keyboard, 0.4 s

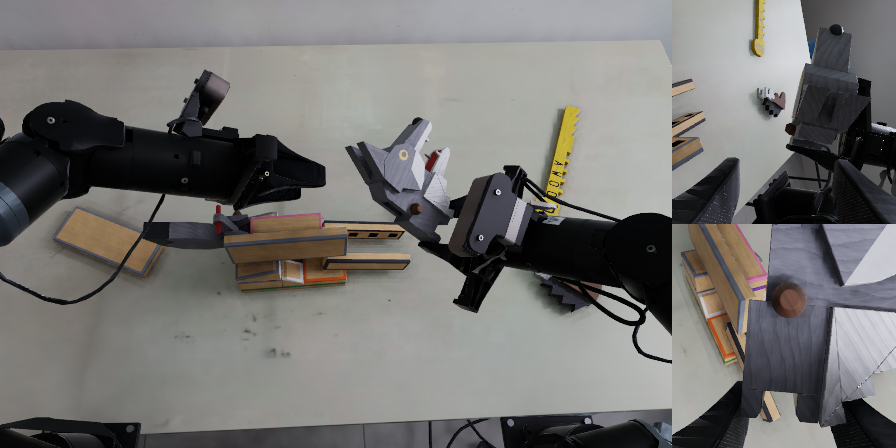R 134 512 245, -62 66 43, 40 -21 89, 42. L -28 446 267, 88 45 14, 47 -86 -21, 53. Camera 717, 2 90 44, 100 -2 0

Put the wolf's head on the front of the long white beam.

R> x42 L> d22 r1 i5 e2 l1
